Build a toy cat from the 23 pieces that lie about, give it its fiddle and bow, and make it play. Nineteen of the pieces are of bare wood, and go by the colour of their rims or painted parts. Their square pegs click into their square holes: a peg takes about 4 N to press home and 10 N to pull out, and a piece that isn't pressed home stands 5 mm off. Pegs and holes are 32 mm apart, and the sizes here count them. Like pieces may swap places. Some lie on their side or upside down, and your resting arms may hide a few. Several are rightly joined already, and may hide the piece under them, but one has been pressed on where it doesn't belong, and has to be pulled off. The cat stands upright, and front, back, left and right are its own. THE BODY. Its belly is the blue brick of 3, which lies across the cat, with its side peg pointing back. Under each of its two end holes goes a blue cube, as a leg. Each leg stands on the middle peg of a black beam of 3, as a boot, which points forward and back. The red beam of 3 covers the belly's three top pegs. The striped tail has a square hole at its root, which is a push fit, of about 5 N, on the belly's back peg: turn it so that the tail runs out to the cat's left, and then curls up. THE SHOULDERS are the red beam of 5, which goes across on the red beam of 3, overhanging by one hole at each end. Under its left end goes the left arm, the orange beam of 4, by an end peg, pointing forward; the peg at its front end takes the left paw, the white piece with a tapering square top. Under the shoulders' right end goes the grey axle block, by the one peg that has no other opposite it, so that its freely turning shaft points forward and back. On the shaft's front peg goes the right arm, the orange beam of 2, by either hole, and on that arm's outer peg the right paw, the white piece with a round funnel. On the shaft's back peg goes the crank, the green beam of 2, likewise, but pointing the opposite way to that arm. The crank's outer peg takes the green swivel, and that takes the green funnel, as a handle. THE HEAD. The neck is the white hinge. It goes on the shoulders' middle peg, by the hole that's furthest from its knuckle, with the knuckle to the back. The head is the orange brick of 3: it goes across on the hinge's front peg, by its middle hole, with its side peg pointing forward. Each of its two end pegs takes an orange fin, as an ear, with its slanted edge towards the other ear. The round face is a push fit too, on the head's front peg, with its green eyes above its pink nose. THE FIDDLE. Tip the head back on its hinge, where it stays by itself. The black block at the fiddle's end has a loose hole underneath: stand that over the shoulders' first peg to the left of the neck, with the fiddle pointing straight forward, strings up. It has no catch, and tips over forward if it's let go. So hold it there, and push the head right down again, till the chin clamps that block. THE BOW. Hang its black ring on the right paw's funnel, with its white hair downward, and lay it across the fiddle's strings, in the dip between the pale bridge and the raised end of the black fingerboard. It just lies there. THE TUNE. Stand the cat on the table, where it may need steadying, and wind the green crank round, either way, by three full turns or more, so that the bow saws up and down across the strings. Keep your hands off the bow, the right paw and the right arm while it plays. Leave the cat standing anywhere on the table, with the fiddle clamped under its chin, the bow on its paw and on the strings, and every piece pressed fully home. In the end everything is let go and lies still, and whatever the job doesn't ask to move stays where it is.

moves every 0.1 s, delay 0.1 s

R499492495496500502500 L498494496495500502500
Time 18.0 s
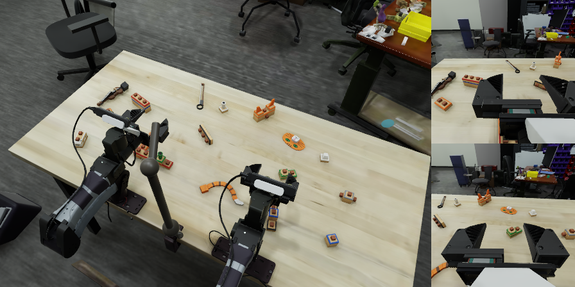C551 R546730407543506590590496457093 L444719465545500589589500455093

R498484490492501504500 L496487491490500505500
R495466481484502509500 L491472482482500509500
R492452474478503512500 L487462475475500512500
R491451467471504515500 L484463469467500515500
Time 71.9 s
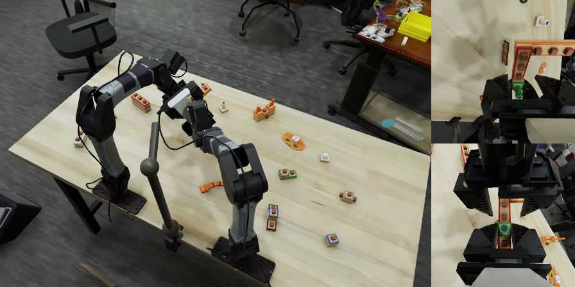C551 R480729466486548587576449540031 L477727478547587515575452545070

L508524503
L506521503
L505519502
L503518501497500502500
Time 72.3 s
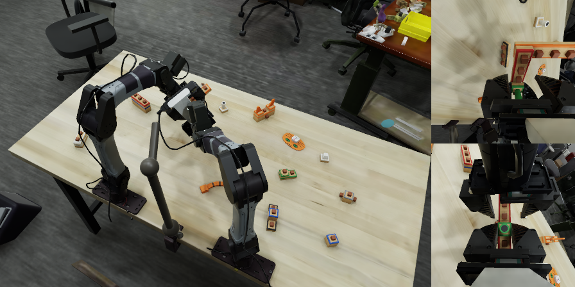C551 R480729466486548587576449540031 L478729479547587516575451545070

L502518500497501502500
L502518499497501502500
L502518499497501502500
L502518499497501502500
L502518499497501502500
L502518499497501502500
L502516499497501502500
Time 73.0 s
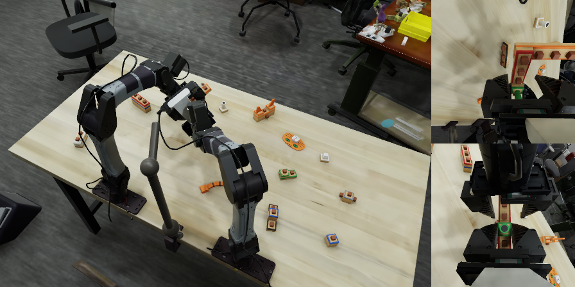C551 R480729466486548587576449540031 L479731479547587515575452546070

L502509500
L501502500
hold
L500499500500500500460
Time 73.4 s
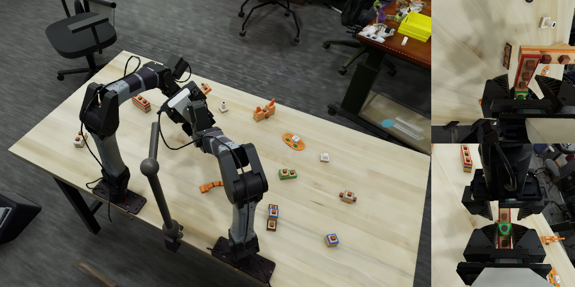C551 R480729466486548587576449540031 L479733479546588513576454546070

L500499500500500500460
L500499500500500500460
L501499500501500500469
L501499500501500500470
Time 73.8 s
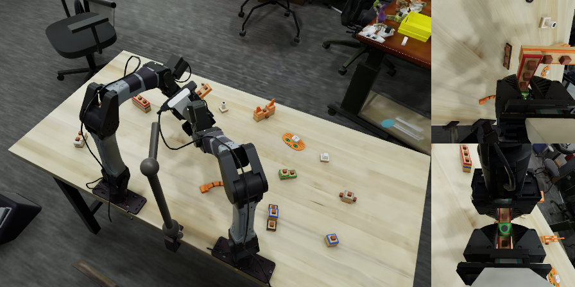C551 R480729466487547587576449540031 L479733479546588513576454546031

L501499500500500500470
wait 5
R492479504 L498505504
R484458507 L496510508
R484458508 L496510508
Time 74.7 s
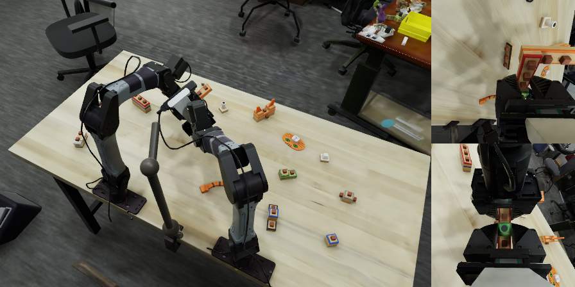C551 R480729466488550586576449540031 L479733479546588513576454546031

R483461509504499503490 L496511508
R482463510508498505490 L494512510503500503490
R481464511510498506490 L492513511504499504490
R481464512510497506490 L492512511504499504490
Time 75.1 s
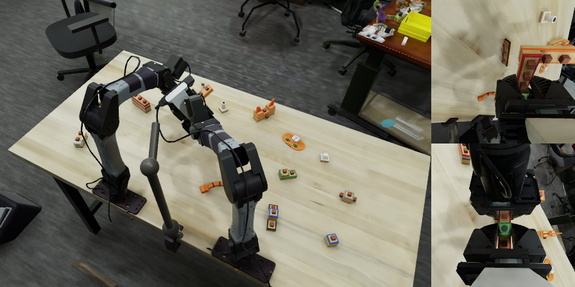C551 R481728464492556582575449542031 L480733478549586510574452547031

R481463513510497506490 L492511512504499504490
R481462513511497506490 L493510513505499504490
R481462513511497506490 L493511513505499504490
R485475510507498504490 L494506514506499503490
R489488506503499502490 L495501515507499502490
R492496504500499500490 L496498515507499501490
R494505502497500499490 L496496516508499500490
R482480509503499502490 L491503523510499502490
R471455516509498505490 L486510530512499505490
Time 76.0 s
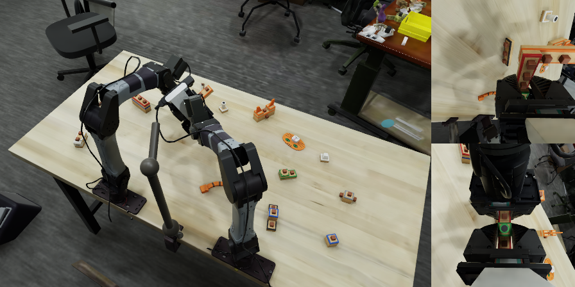C551 R481728464492556582575449542031 L480733477550586509574452547031

R472456516509498506490 L487510529512499505490
R475457514510498506490 L489510528512499505490
R477458512511497507490 L491510525511499505490
R477458512511496507490 L491509525511499505490
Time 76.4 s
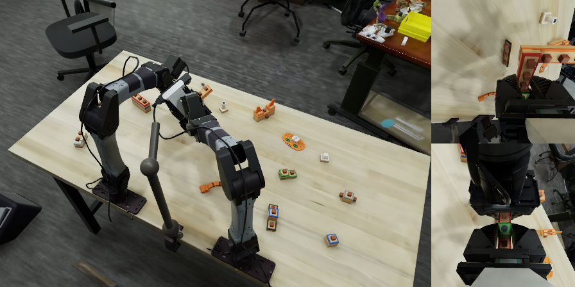C551 R480728465494559581575449542031 L479733478550586509574452547031

R476457513511496507490 L490509526512498506490
R476457513511496507490 L490509526512498506490
R476457513512496507490 L490509526512498506490
R476457513512496507490 L490509526511498506490
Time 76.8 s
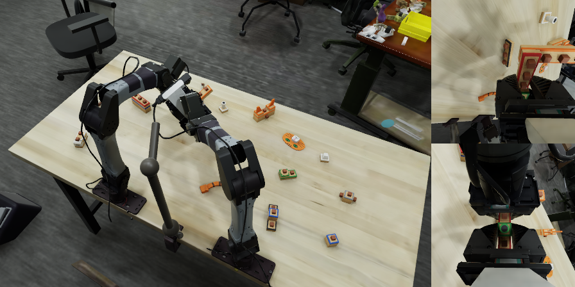C551 R480728465495559581575449542031 L480734478551586509574451547031

R476457513512496507490 L490509526511498506490
R482476509506497504490 L493502524512499504490
R488494505501498501490 L495495523512499501490
R492506502497499499490 L497491523513500500490
R496518500494500497490 L499487522513500499490
R484484505504496503490 L494497529515499503490
R472450511515493509490 L489506536517498507490
R464419509517492510490 L485514541518497508490
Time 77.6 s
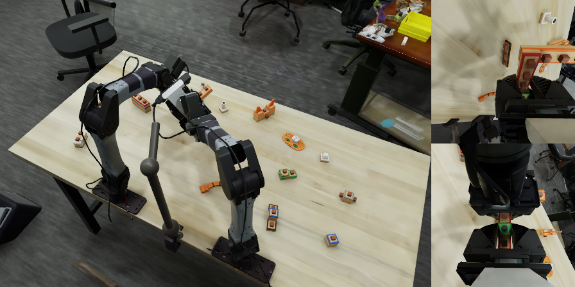C551 R480728465495559581575449542031 L479734479551586509574451546031

R456388507520492512490 L480522547518497509490
R451367504521491513490 L477527550518497510490
R447350502525490515490 L472534556519496513490
R445340498529488519490 L470543559519496516490
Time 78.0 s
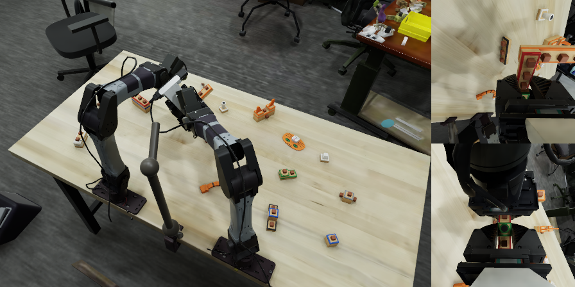C551 R480725465500564577573447544031 L480731478555583508571448547031

R443329494533487522490 L467550562520496518490
R444335495534487525490 L467554562522496521490
R444339496536489527490 L467557564524495524490
R449373502534490528490 L472553561526495526490
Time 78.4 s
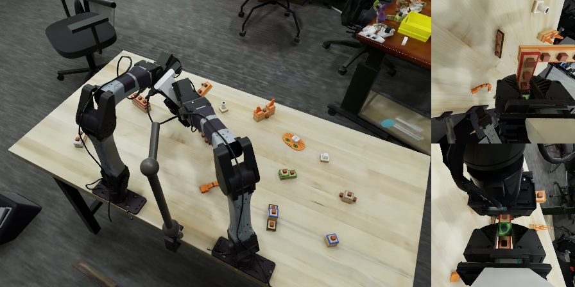C551 R480721464503568573567445549031 L481728477563577504566443549031

R454404509532492527490 L477548558526495526490
R465443510528493525490 L483539552525496524490
R475477511525494522490 L489527546525496522490
R484492505521493518490 L493511539522495516490
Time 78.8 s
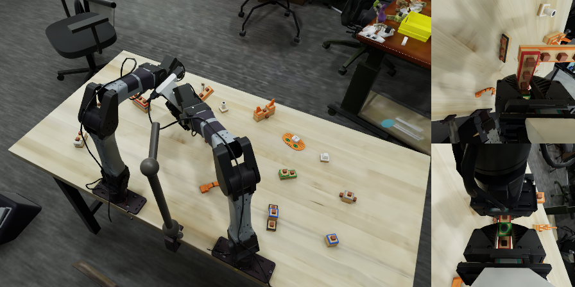C551 R479725464499565576571447546031 L481735479556583507572448546031

R501522503513497511490 L501487521516497507490
R506533505505499504490 L504481508510499501490
R505527506 L504481505507499499490
R500504510 L501481508506498497490
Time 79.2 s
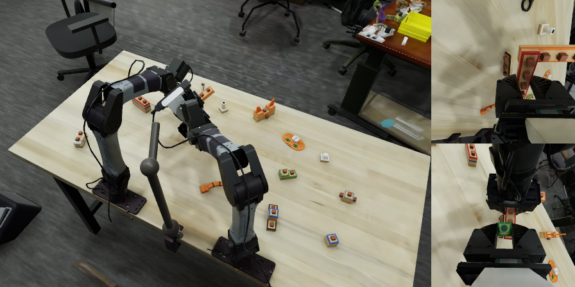C551 R478730461489555583575450543031 L480739484545588517577452541031

R498499510503500501490 L500480508506498497490
R500505507 L501480508505499497490
R501508505 L501480507505499497490
R501509505 L501480507505499497490
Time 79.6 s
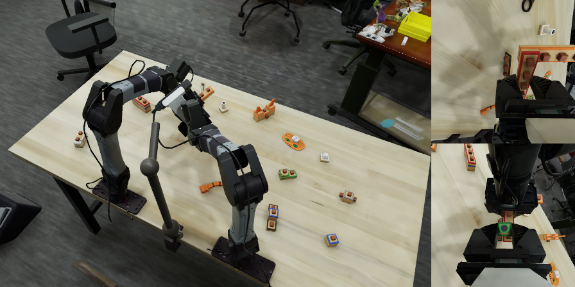C551 R477728463488551585576449541031 L480739484544588518577452542031

R501509505 L500482507505499497490
R501509504 L500482506505499497490
R501509504 L500482506505499497490
R501509504 L500482506505499497490
R501509504 L500482506505499497490
R501509504 L500482506505500497490
R501509504 L501483505505500497490
R501508504 L502486504504500497490
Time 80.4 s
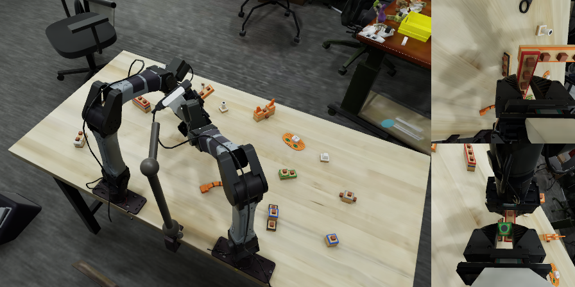C551 R477729463488551585576449541031 L480737484545587520577451541031

R501503503 L502490504503500498490
R501498502 L501491504502500498490
R501495502 L501492504502500498490
R501496502 L502492504502500498490
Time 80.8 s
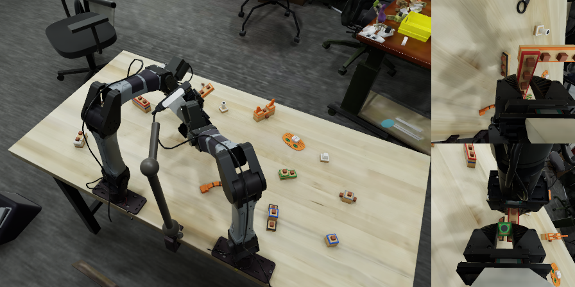C551 R477731464489553584575449542031 L480736485546587521576450541031

R501496502 L502492503
R501496502 L501492503
R500496502 L502492503
R500496502 L501492503
R500496502 L501492503
R500496502 L501492503
R500496502 L501492503
R500496502 L501492503
R500496502 L501493503
R500496501 L501494502
R500497501 L501496502
L500498501
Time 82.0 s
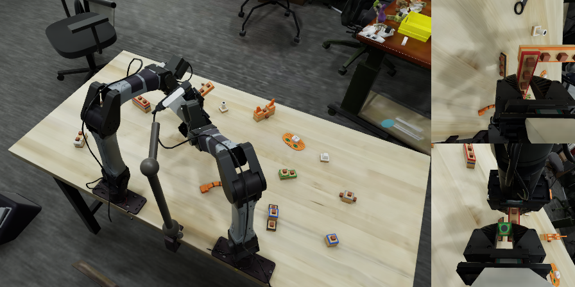C551 R477730464489552584575449542031 L480735485546586522576449540031

L500498501
L500498501
L500498501
L500498501
L500498501
L500498501
L500498501
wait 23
R500493492
R501487483
R514484473495509503490
R527484465490518505490
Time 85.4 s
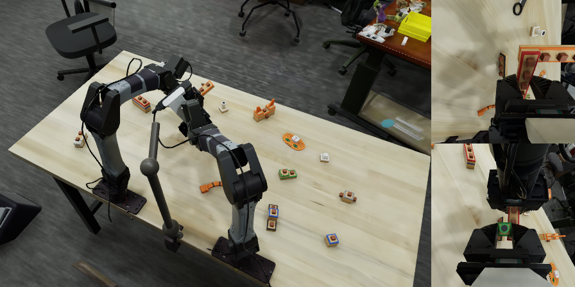C551 R478728463489552585576449541030 L480734486547586522576448540031

R546499462485529508490
R560513463482537510490
R571524463482543511490
R578527463483547511490
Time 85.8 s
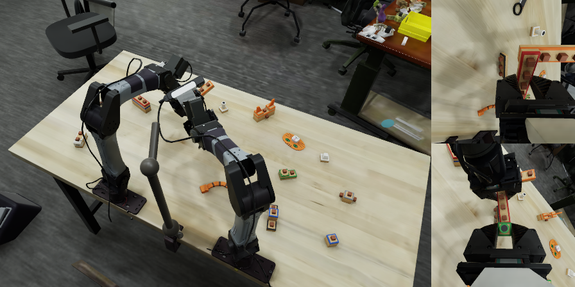C551 R488723454503560580588461526030 L480734486547586522576448540031

R579523463486550510490
R576518463490551509490
R574515463494551508490
R573515462496551506490
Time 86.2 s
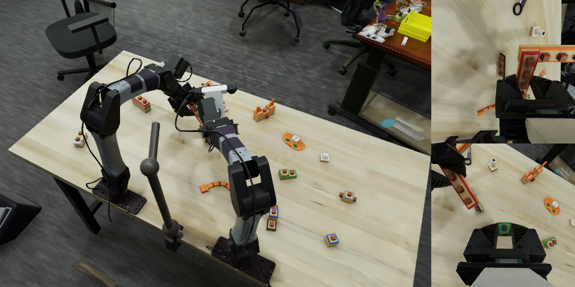C551 R511729446533572562595474480030 L480734486547586522576448540031

R574516461498552503490
R573516461499552501490
R573517460502551500490
R574519459503550498490
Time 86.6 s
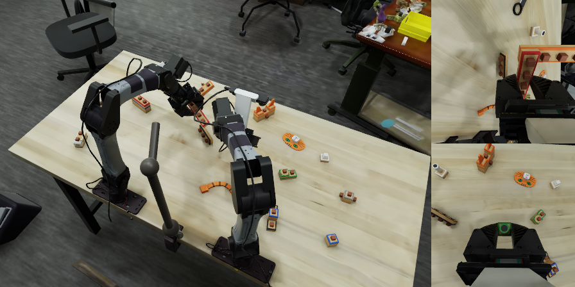C551 R528731440551574543578480441030 L480734486547586522576448540031

R574518458507548497490
R572521456508546497490
R564526458508539497490
R556527465509534496490
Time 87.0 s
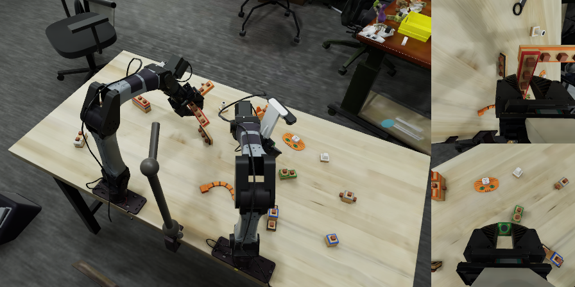C551 R551735433565573522542490410030 L480734486547586522576448540031

R536529478506522496490
R521531488503513496490
R510531494499507496490
R506529494497504496490
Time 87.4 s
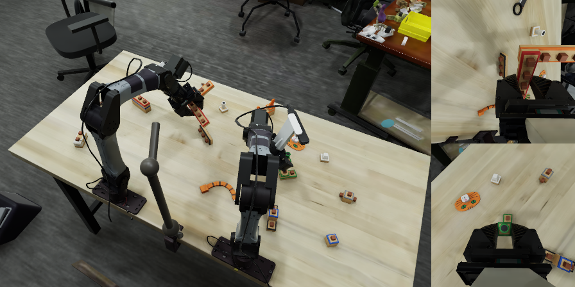C551 R562743429569571514520500402030 L480734486547586522576448540031

R505523492496503496490
R505520490496503496490
R504515488495502496490
R503513486494502496490
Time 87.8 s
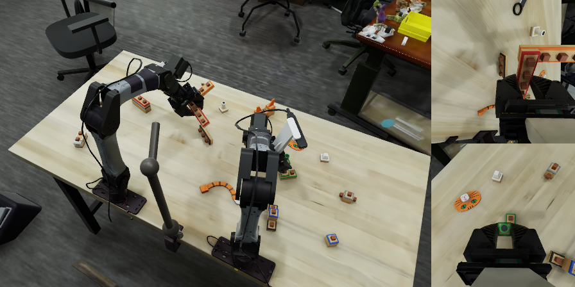C551 R562747431569571515520502402030 L480734486547586522576448540031

R503511485493502496490
R503511484493502496490
R503511483492502496490
R503511483492502497490
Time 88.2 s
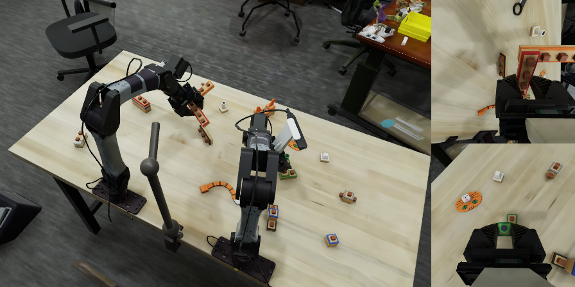C551 R562747432569570516519503402030 L480734486547586522576448540031

R503511483492502497490
R503511483492502497490
R503511483492502497490
R503511483492502497490
R503511483492502497490
R502511484492502497490
R501508488494502498490
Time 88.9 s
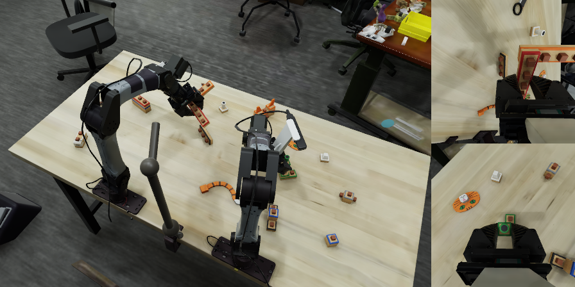C551 R563748430570570514519500402030 L480734486547586522576448540031

R501504492496501498490
R501501495
R500501495
R500501496
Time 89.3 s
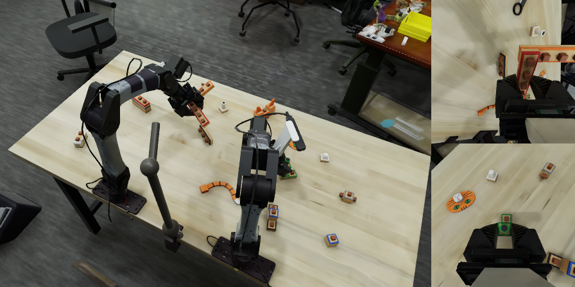C551 R563750428571569511517497402030 L480734486547586522576448540031

R500501496
R500501496
R500501496
R500501496
R500501496
R499501496
R499501496
R500501496
R500501497
R500501497
R500503497
R500504497
R500505497499501500490
R500505499
